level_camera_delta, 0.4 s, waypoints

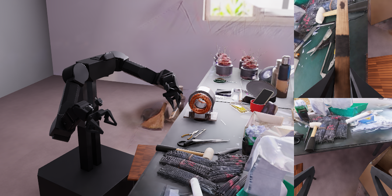R -179 633 1337, 80 38 -47, -51 0 -86, 99. L 159 652 1641, 17 69 -71, -89 41 19, 25. Base. Camera 789, 0 34 94, 100 0 0

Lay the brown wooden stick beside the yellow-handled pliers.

R500500500 L523572465506510497475 B500500500
